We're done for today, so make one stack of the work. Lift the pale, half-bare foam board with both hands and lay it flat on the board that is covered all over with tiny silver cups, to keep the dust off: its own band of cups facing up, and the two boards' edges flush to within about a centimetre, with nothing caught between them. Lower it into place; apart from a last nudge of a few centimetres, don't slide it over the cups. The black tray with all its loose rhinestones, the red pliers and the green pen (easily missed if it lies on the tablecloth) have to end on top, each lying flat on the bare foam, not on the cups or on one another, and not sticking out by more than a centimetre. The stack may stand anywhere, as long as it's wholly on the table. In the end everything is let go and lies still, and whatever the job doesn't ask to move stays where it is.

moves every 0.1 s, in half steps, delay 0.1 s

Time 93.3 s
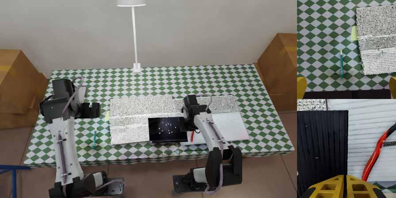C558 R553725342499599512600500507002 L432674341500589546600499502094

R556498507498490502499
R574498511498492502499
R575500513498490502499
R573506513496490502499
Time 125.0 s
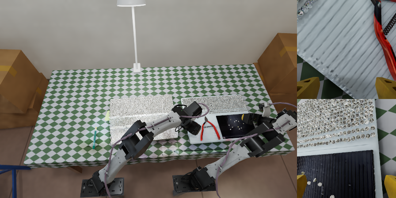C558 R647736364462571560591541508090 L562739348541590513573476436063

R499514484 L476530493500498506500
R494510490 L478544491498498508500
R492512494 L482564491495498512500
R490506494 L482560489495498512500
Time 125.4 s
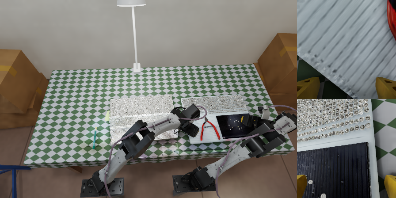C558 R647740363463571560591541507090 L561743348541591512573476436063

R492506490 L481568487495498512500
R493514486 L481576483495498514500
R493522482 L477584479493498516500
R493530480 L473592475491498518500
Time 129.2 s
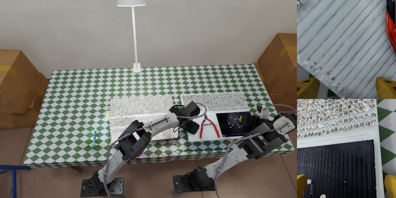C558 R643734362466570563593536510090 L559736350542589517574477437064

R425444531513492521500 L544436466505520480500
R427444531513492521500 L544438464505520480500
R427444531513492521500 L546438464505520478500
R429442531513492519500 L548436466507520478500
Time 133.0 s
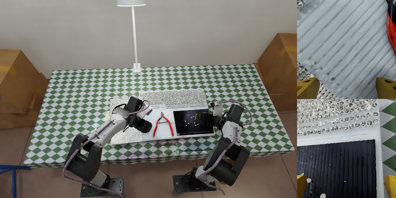C558 R578725361465571561593535512091 L494727348541589521577479439064

R353466481508476536500 L518466461501534468500
R337466476508472536500 L504468460502532466500
R361464478506474538500 L528466463502534466500
R365466474506474538500 L530468463504534466500
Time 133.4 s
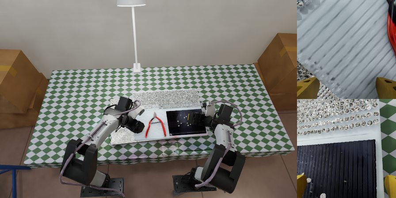C558 R568725360465571561593535513091 L485727347541589522577479440064

R357468473504472536500 L524468465504534464500
R341466471504470534500 L508470464504532464500
R339466469504470534500 L506468466504532464500
R341466467504472534500 L507468470506532462500
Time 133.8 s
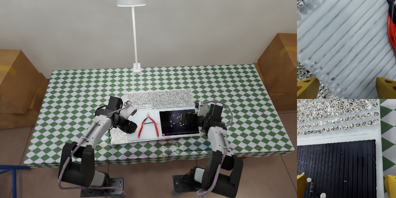C558 R557725360464571561593535514091 L474727347540589522578479441064

R343468465502472534500 L509466474508532462500
R345466465500472534500 L511466482510532460500
R354466463500472534500 L517464489512532461500
R374466464502472534500 L536464494514532461500
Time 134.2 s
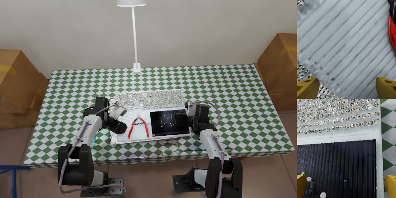C558 R544725359464571560593535515091 L462727346540589521579479442064

R388474465501472532500 L550472492512532461500
R393478467501472532500 L556480491508532460500
R393480467501470530500 L559486487506530460500
R397482467499470530500 L561490485504528460500
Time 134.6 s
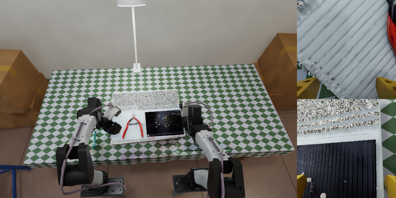C558 R538726359464571560593535513091 L455727346540589523577480440064

R401482467499470530500 L565488483504526460500
R405484468499468530500 L569492483502526460500
R409486468499468530500 L571494481502526460500
R411488468501468530500 L571498481502524460500
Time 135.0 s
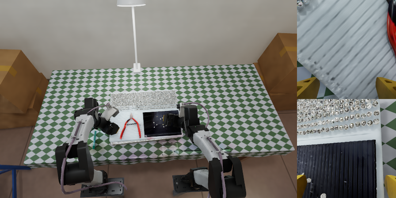C558 R536727359465572560593535513091 L453728346540589523577481439064

R411486470501470530500 L571500481502524460500
R415484468501470528500 L573498481502522460500
R417478468501470528500 L577494482502522460500
R419476470501468528500 L577490484502522460500
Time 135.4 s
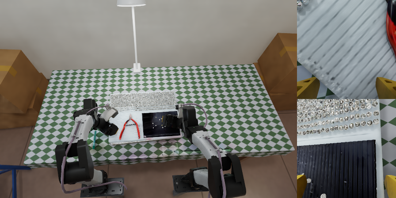C558 R534729359465572560593535512091 L451730345540589522577481439064

R419472470501468528500 L579488486502522460500
R419472470501468528500 L579488486502522460500
R419472472503468530500 L579488486502522460500
R419470472503468530500 L577488486502522460500
R419472470503468528500 L577488486502522460500
R419472470501468528500 L579488486502522460500
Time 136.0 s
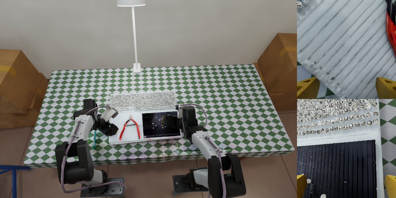C558 R534729359465572560593535512091 L451730345541589522576480438064

R419472470501468528500 L579486486502522460500
R419470470503468530500 L579486486502520460500
R419478474503466528500 L575496485500518462500
R421488476503464528500 L571504485498514464500
R421496478501462528500 L569512483496512464500
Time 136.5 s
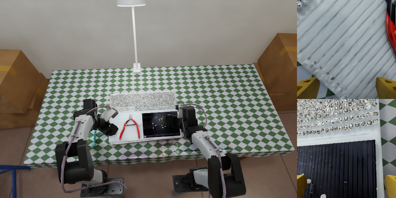C558 R534730359465572561593535512091 L451731346541589523576481438064

R421500476501462528500 L569516479492512464500
R421492474501462528500 L569512479492512464500
R423488472501464528500 L571508481494512464500
R425486471501464528500 L569506481496512464500
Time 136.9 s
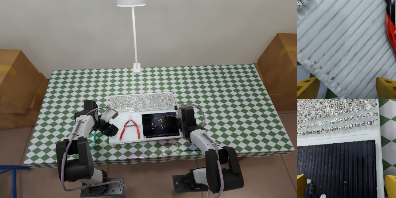C558 R534734360465573559593535512091 L451734345540589521577479440064

R425488471501464530500 L569506479496512464500
R425490469499466530500 L569508479494512466500
R427492467499466530500 L569506481496512466500
R428488465499466528500 L569502483498514466500
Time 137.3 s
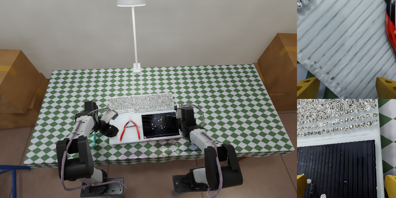C558 R533735361464572559593535514091 L451736345540589520578478442064

R428488463497466528500 L569498481498516466500
R428488463497468528500 L569496481498516466500
R428488463497468528500 L569496481498516466500
R428488463495468528500 L569496481498516466500
R428488463495468528500 L571496481498516466500
R428488463497468528500 L569496481498516466500
R428488463497468528500 L569496481498516466500
R449494470495476522500 L551504482495512474500
R471500477495484514500 L533512481493508484500
R489506483498492508500 L515518481492506492500
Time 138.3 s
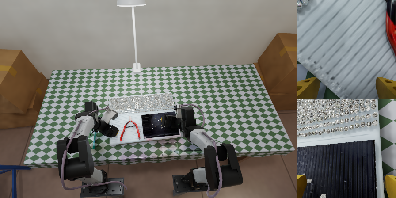C558 R533735361463572559592536514091 L451737345540589520578478442064

R508512490498500500500 L497524480490502500500
R516494499502500500500 L489512487494502500500
R522478507506500500500 L482504493496502498500
R524456507506500500500 L480476495498502496500
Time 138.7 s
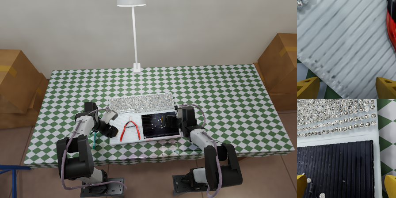C558 R535735361463572559592536515090 L450737344540589520578478442064

R520430509508498500500 L482450497502504496500
R520418511510498496500 L482448497500494502500
R522420509510500490500 L476454499502484508500
R524428501507502486500 L464464490497472514492
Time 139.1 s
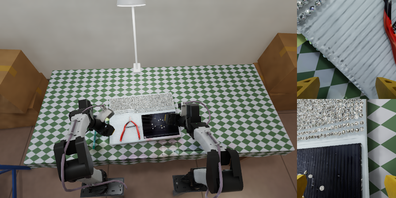C558 R538729361464574557593535513090 L446730344539590521579479443064

R528430499505504484500 L453472480489462516492
R538422500505506480500 L445488471485458515489
R544418500505506478500 L441500467483454517492
R552418496505506476500 L442510463481454517489
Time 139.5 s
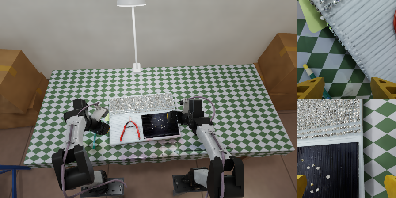C558 R541720359469579553595530512090 L439725342529593524589484457050

R558420495505506474500 L442518457481452517492
R566428493503506474500 L444528457479452517491
R570432493503504474500 L448540456477452517495
R572446491501504474500 L458554460475454515500
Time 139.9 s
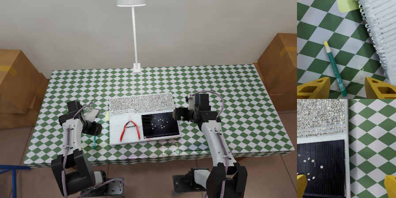C558 R550710357479584550598520508090 L430725339514596524597491478038

R566458491501502476500 L466560462475458513500
R552472492501502480500 L476556465478466509500
R544480494501500482500 L487554469480474507500
R538484494499500484500 L497548474482480505500
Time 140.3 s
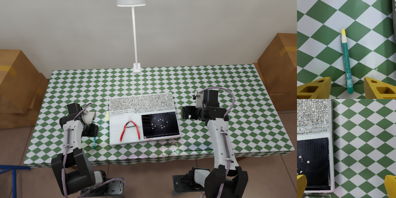C558 R559705355487586549599511506090 L424730336504598520600497496037

R536486494499502486500 L503544478484484503500
R530488495499502488500 L505540478484486503500
R526488495498502490500 L509540478486490501500
R524488495500502490500 L509540478486494499500
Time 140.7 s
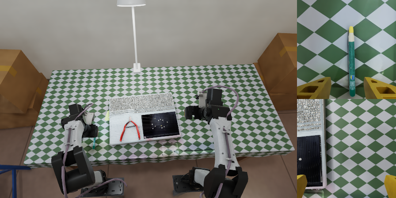C558 R563703355491588547600507506090 L423733336499598518600500503037

R524486495500502490500 L507538478486496499500
R524486495500502490500 L507538478486496499500
R522486497500502490500 L509536480488498499500
R516490497500502492500 L509534478488498497500
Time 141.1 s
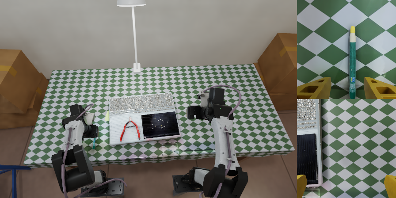C558 R566702354494589546600504506090 L423734336499598517600501504037

R512494497 L509530478488498497500
R510496498 L509530478488498497500
R510494498 L509528478488498497500
R510494498 L509528478488498497500
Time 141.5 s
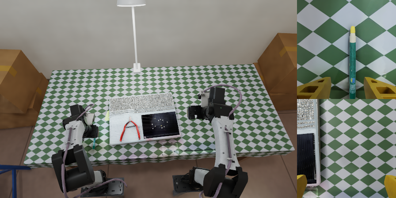C558 R566702354495589546600503506090 L423735336499599517600501504037

R508494498 L507522484490498500500
R504498498 L504512490
L502506496
hold
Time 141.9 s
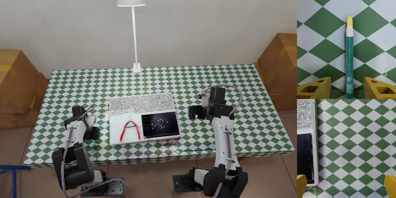C558 R567701354497589546600501505090 L424738334500599513600500505037

hold
hold
hold
L506514498500502498500
L510526498498502496500
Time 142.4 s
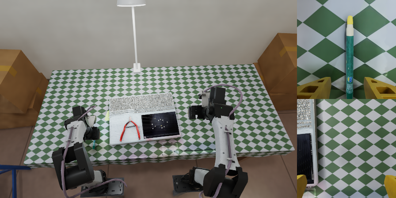C558 R567701354497589546600501505090 L424738334499599512600500505037

L510532496
L508530498
L506526500
L504524500
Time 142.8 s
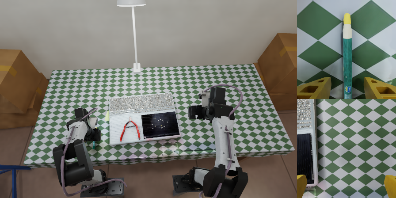C558 R567701354497589546600501505090 L425743333500599511600500505037

L504520496
L504516496
L504512494498500496500
L506514490
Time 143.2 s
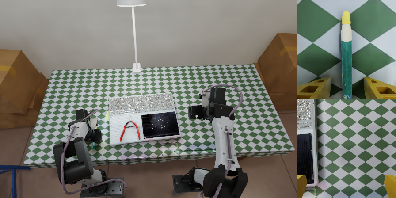C558 R567701354497589546600501505090 L425746333500599511600500505037

L507518488496500496464
L509520486494500496464
L509520482492500494487
L507520480490500496491
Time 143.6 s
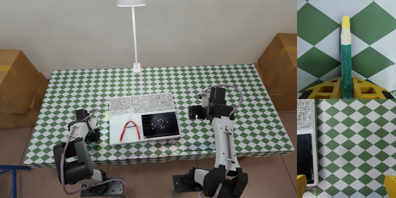C558 R567701354497589546600501505090 L425746334500599513600500505010

L507520480490500496491
L507520480490500496491
L502494498498500498491
L497468514506500500491
L495460514506500500491
L495452520510500500491
L493450520510500502491
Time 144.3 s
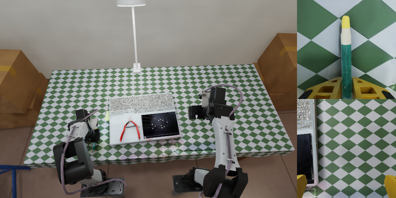C558 R567701354497589546600501505090 L425745333501599510600499505010

L493452516508500502491
L493458512506500502491
L494460510506500504491
L493464512508500504491
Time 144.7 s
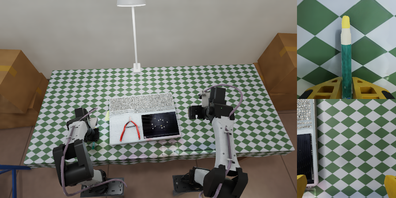C558 R567701354497589546600501505090 L426742332501600509600498505010

L491468516510500504491
L491470518510500502491
L493472518508500502491
L493472518508502502491
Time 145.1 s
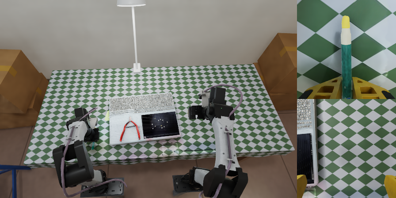C558 R567701354497589546600501505090 L426741332501600508600499505010

L493472518510500502491
L493478514508500502491
L498486508
L500494504
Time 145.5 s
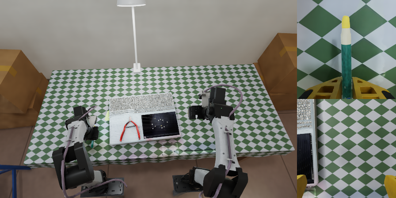C558 R567701354497589546600501505090 L425738334500599512600500505010

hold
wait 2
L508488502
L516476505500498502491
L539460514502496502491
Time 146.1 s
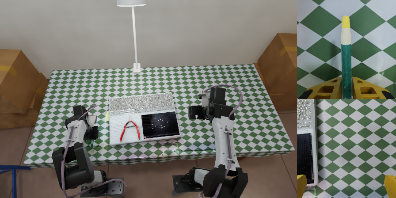C558 R567701354497589546600501505090 L425737333500599511600500505010

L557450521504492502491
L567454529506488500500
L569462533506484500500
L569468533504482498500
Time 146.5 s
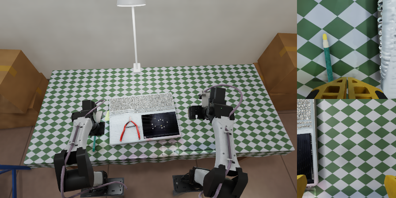C558 R567701354497589546600501505090 L436729337499599513600500503000

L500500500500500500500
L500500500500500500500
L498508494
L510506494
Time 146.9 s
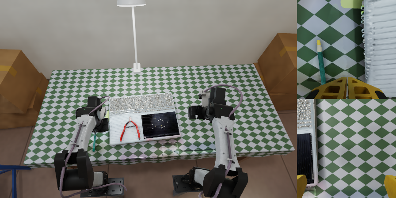C558 R567701354497589546600501505090 L439725340498599515600501505000

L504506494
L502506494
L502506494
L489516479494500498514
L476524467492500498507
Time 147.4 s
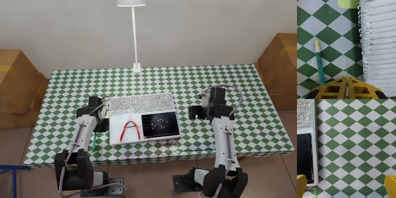C558 R567701354497589546600501505090 L440725340498599515600501504002

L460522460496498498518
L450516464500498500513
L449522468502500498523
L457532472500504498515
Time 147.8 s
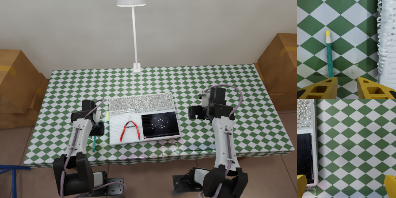C558 R567701354497589546600501505090 L433727335497599515600501508025

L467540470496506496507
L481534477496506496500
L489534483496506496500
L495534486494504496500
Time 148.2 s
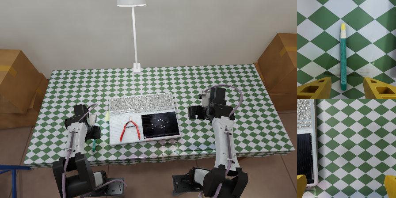C558 R567701354497589546600501505090 L427731332497599515600502508036

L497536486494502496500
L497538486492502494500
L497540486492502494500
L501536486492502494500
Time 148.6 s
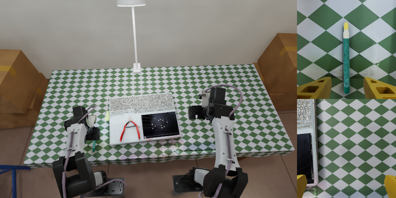C558 R567701354497589546600501505090 L426733331497599515600502507036

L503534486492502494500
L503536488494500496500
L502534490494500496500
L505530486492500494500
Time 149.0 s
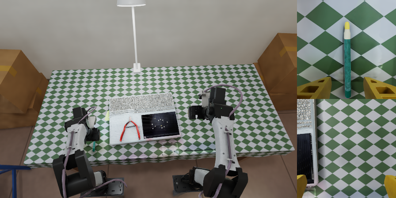C558 R567701354497589546600501505090 L425735331498599514600502506036

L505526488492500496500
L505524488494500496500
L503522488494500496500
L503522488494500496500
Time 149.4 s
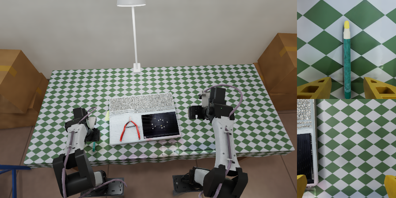C558 R567701354497589546600501505090 L425736331498599514600501506036

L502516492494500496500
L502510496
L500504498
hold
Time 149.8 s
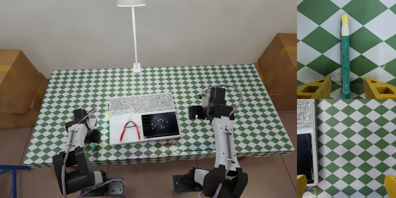C558 R567701354497589546600501505090 L426738330499599511600500506036

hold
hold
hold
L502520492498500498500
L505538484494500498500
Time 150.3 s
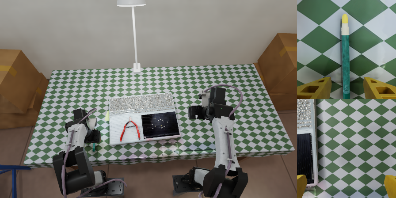C558 R567701354497589546600501505090 L426739330500599511600500506036

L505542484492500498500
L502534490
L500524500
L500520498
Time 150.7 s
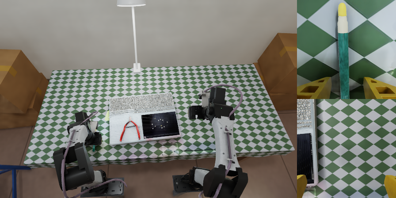C558 R567701354497589546600501505090 L426745328501600509600499506036

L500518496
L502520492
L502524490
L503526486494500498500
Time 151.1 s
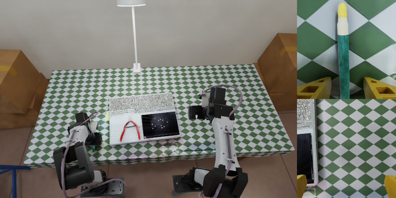C558 R567701354497589546600501505090 L426746328501600510600499506036

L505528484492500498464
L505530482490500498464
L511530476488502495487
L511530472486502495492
